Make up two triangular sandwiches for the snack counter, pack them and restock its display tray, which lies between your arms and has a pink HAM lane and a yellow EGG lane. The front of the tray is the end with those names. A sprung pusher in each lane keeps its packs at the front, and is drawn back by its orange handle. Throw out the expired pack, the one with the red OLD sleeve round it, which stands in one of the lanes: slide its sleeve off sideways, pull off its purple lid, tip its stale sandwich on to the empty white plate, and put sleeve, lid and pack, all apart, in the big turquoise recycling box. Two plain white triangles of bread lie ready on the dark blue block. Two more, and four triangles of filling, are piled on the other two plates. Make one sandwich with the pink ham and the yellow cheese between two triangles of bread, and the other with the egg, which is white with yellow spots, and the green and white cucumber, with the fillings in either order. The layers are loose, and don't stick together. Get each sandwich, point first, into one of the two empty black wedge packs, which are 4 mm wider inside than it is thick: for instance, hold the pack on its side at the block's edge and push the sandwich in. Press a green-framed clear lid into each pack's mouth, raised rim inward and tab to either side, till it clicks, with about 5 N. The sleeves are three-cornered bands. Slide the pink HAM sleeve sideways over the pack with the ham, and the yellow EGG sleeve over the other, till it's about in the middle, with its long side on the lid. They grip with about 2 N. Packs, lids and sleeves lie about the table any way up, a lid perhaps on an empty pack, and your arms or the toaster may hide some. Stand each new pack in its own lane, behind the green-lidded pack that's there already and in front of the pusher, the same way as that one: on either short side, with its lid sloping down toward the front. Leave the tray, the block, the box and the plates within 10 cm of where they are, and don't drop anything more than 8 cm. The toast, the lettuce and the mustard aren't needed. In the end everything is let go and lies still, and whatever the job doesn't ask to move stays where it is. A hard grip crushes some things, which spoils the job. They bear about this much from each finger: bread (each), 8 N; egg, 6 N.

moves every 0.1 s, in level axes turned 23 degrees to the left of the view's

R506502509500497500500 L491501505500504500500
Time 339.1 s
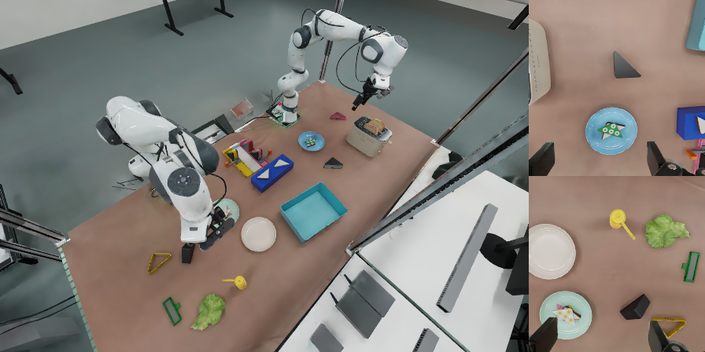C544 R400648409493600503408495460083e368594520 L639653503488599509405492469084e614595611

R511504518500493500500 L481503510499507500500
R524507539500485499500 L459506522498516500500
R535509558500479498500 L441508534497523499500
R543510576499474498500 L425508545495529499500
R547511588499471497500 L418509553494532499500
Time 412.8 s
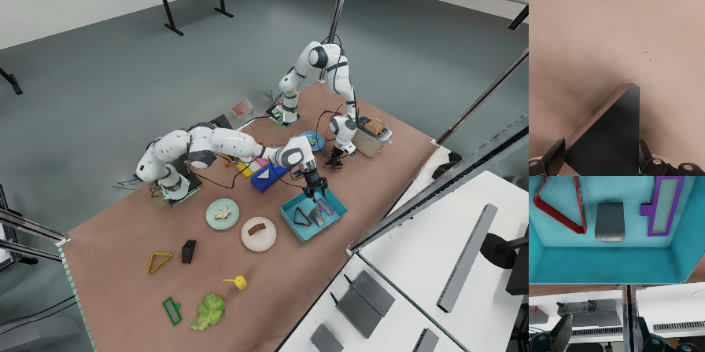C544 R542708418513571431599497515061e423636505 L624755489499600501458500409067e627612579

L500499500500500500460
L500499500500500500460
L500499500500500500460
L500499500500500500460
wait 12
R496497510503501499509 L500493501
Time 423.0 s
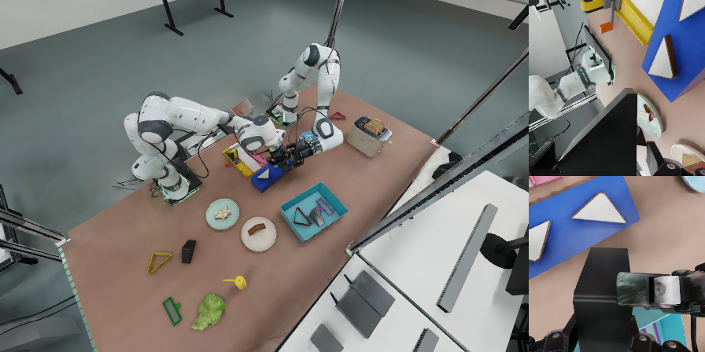C544 R520700485533593487593465486045e390599523 L519701492406532515523586455084e617613576

R498504502 L502499499
R498507503 L503498498
R497507503 L503497498
R497507502 L503497498
R498506502 L503498499
R499505501 L503498500
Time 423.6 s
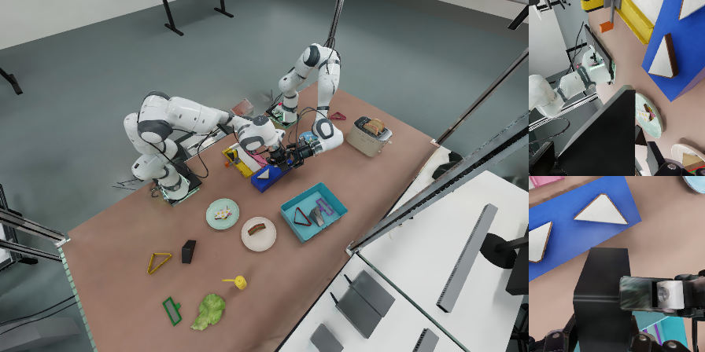C544 R519701486533594488593466486045e390599523 L519701492406532515522586455084e617613576

R500503501 L503499500
L503499501
L503499501
L511495500
L519492499
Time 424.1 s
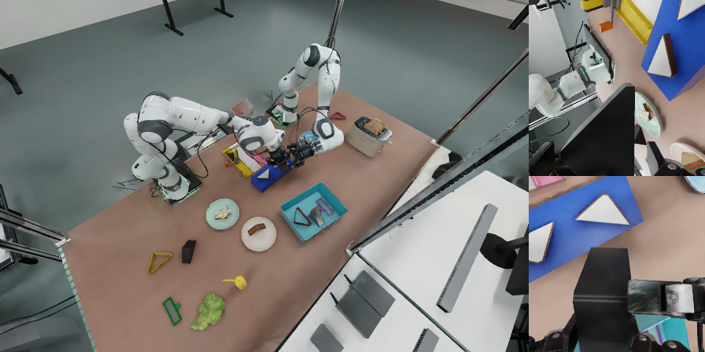C544 R519702486533594488593466486045e390599523 L520701492406532514523586455084e618613576

L534487497
L546484495
R503503499501502500490 L554483497498502498500
R504505498502504499490 L558484499497505497500
R507516496506513499490 L555489508492513496500
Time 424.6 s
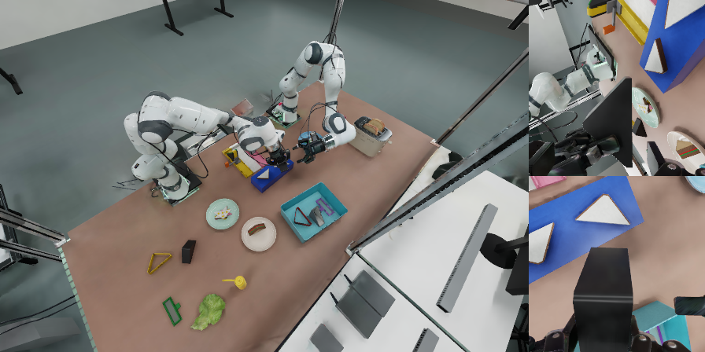C544 R519703486532594488593466484045e390599522 L538694489406531515521586453084e622611580

R511526493510522498490 L550493515487520496500
R517540488515533497490 L544499523479529496500
R524550484518539496490 L541504527473535496500
R529557482520543496490 L539507529470539497500
R532560482521545496490 L538509529469541498500
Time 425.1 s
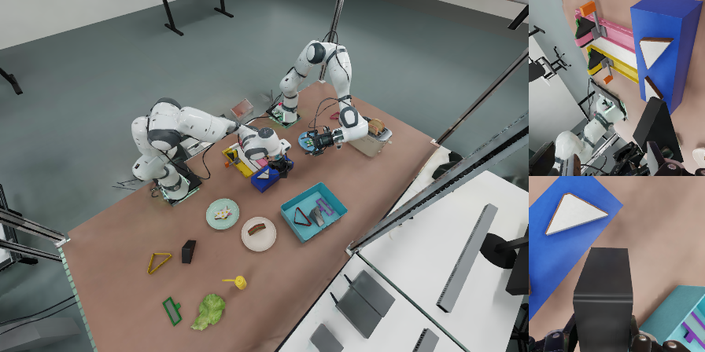C544 R521718482531595494576472441045e397605515 L555691500418543538502569428084e624610581

R533560483521546496490 L539509528470542498500
R533559484521547496490 L540510528470542498500
R531557485520546496490 L539509527469542498500
R530556485519545496490 L539508529469543498500
R527553487516537497490 L540505531468543497500
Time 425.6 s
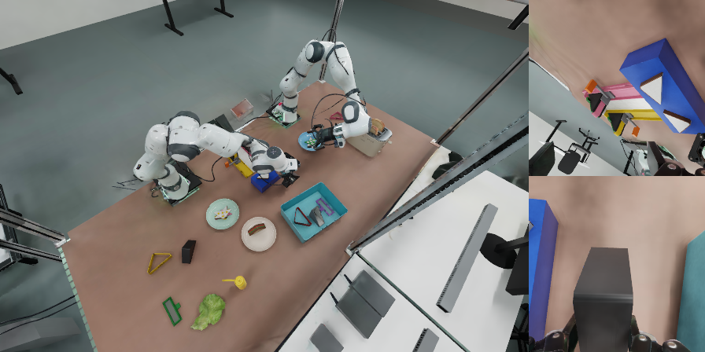C544 R528740477533594502529492405045e409618506 L570694510443562555462539416084e623608583

R524550489512530497490 L542504533468543496500
R519543492507519498490 L543504536468543495500
R515538494503512499490 L545506539468543495500
R512528497501506499490 L547508539467543495500
R511520498500504499490 L548510539466543494500
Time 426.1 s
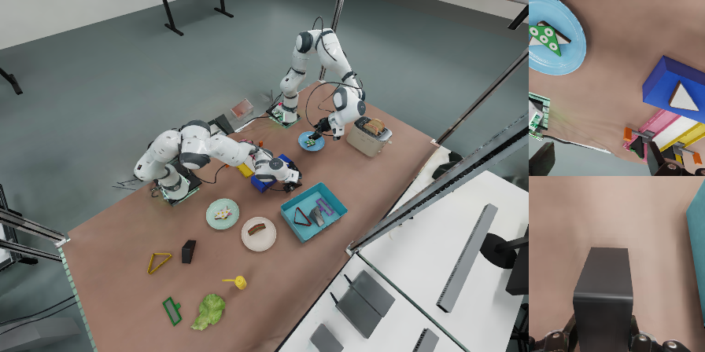C544 R531755475535594504510501401045e416629502 L583694520471583549423510437084e613599600

R510512498499503499490 L550510540466543494500
R509507498 L551510541466543493500
R508503498 L553509541466543492500
R507502499 L553507540466542492500
R507502499 L545505536469537493500
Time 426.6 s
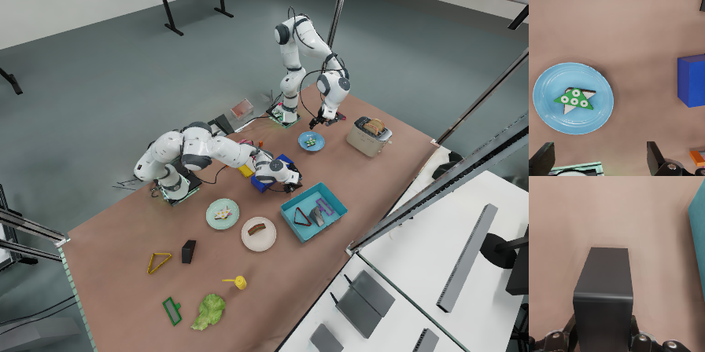C544 R532757475536593505509501400045e417630501 L600696532493597521402497483084e595594630

R507502499 L535503531473533495500
R507502499 L522502522480524496500
R506502499 L512502514486516497500
R505502500499501500522 L504502506492510499500
R503502499500500500522 L500502500495507499500
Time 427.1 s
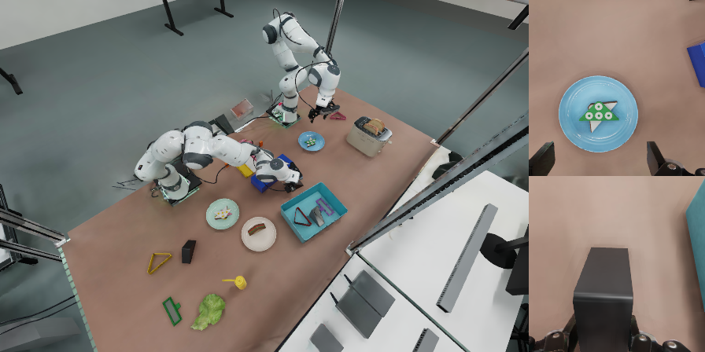C544 R534757475536593503508500400047e418631502 L608696539500600503400500504084e587598652

R500502499500500500522 L499501497497505500500
R499502499500500500516 L499501496497505500500
R498501499 L498501496497505500500
L498501498498504500500
L498501499
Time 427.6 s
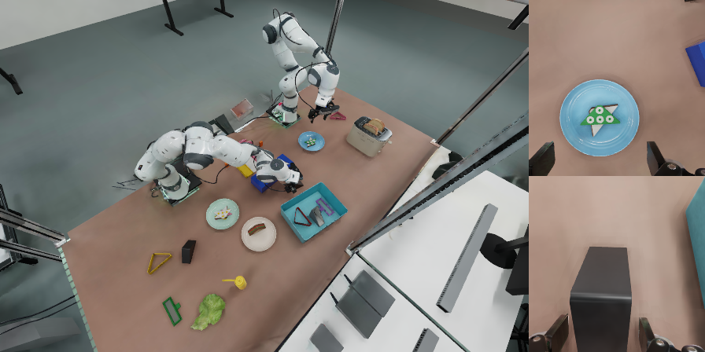C544 R534758475536593502507500400067e419632502 L608697538500600501400500508084e587598652

hold
hold
hold
hold
hold
hold
hold
hold
hold
hold
hold
hold
R499499501
R499499501
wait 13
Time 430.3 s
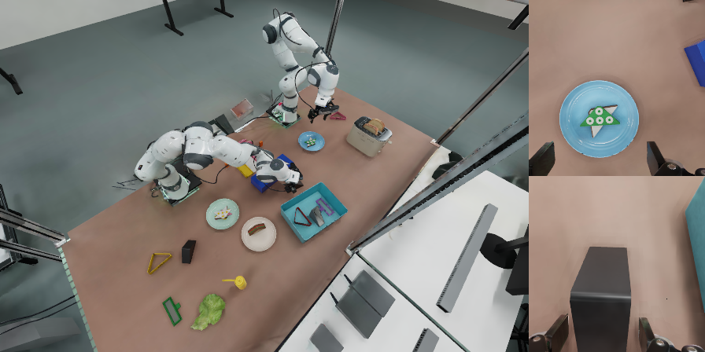C544 R534758475536593503508500400067e419631502 L607697538500600501400500509084e587598653

R499499500
R499498500
R498494500
R497491500
R495487500
R493484500
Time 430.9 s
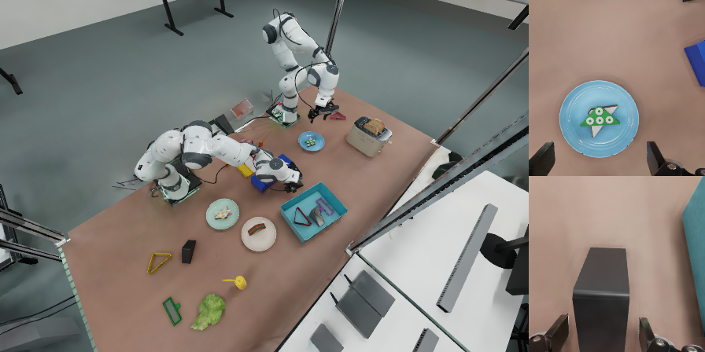C544 R533755474536593502508499400067e417629502 L607697538500600501400500509084e587598653

R490478500
R487472500
R485469501
R484468501
R486477502
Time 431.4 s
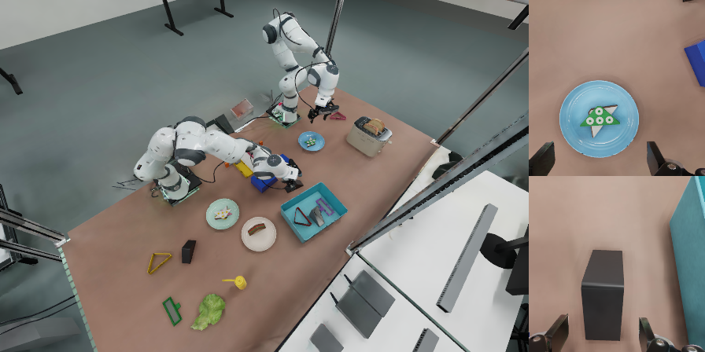C544 R530745474537593501508498400067e412623503 L607697538500600501400500509084e587598653

R490485502
R494494503
R497500503
R499502502
R501501502
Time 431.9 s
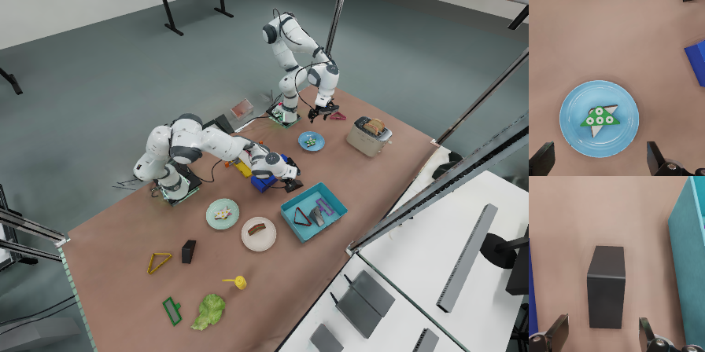C544 R527743474536593501508498400067e410620505 L608697538500600501400500509084e587598653

hold
R502499501
R503499500
R503499500
R503499499
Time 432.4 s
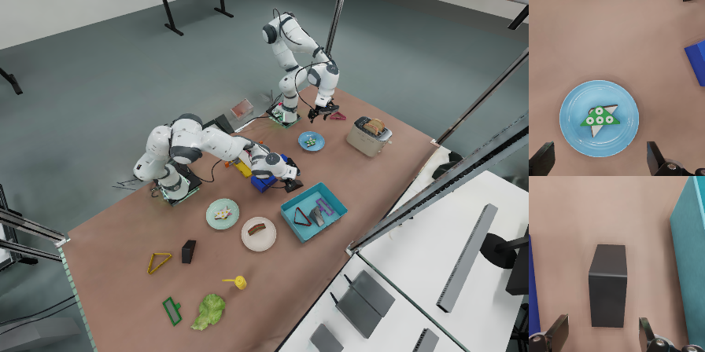C544 R527743474536593502508499400067e410620505 L608697538500600501400500509084e587598653

R503499499
R503499499
R503500499
hold
hold
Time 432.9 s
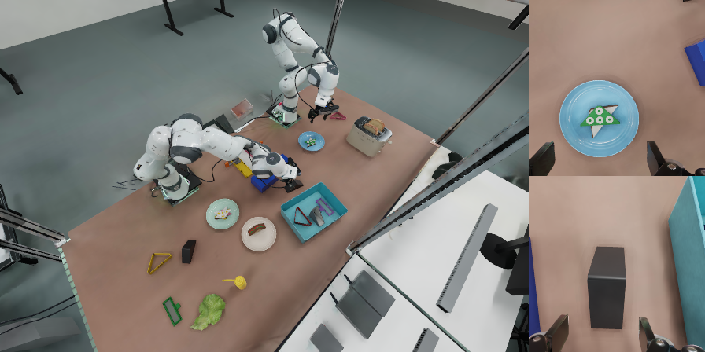C544 R527742474536593502508500400067e410619505 L608697538500600501400500509084e587598653

hold
R501502500
R493498507500498503500
R485494513499496505500
R467484527498492510500
R450474537496489515500
R431465548494486519500
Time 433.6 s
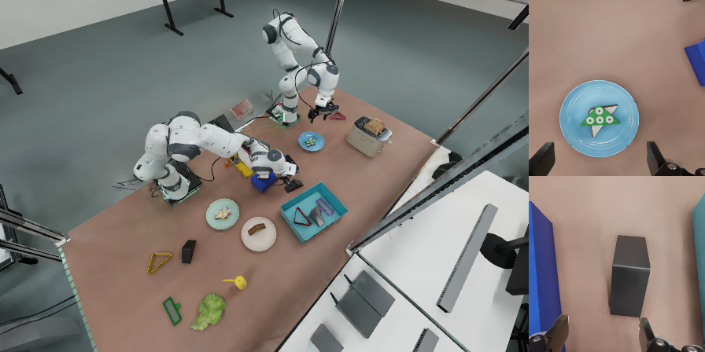C544 R522740482526596507516503401067e408616508 L608697538500600501400500509084e587598653

R419459554492484521500
R418461550490485520500
R421465542489486519500
R438476526490490514500
R454485513491493509500
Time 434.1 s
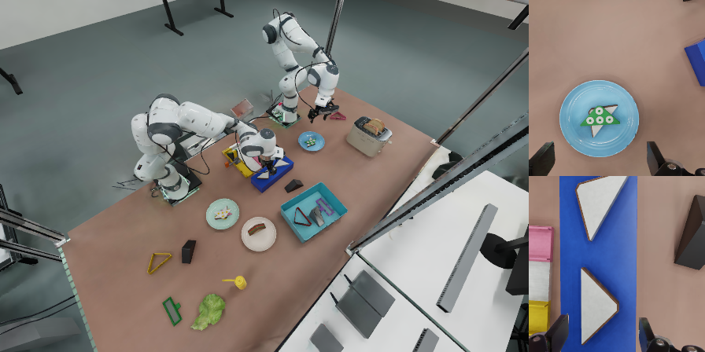C544 R500728501503600506532504405067e397602522 L608697538500600501400500509084e587598653

R471494501493496505500
R481500494494498503500
R487502491495499502500
R490501490495499501500
R491500490494499501500
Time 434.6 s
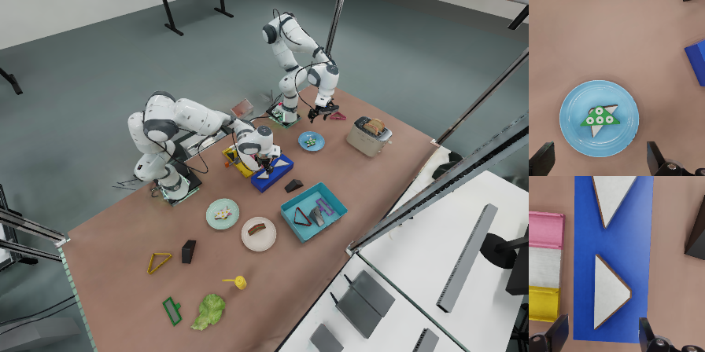C544 R496727503500600505534504406067e394600524 L608697538500600501400500509084e587598653

R491500490494500501500
R492500491495500500500
R493499493497501500500
R496498496
R499497498
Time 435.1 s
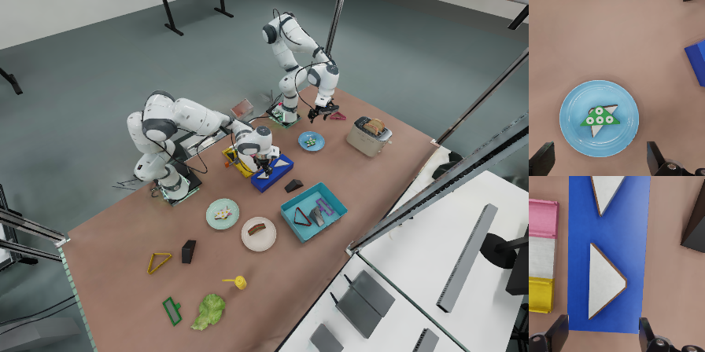C544 R493727501499600501535501406067e393600525 L608697538500600501400500509084e587598653

R501498499
R502500500
R503501501
R502502501
R502502501
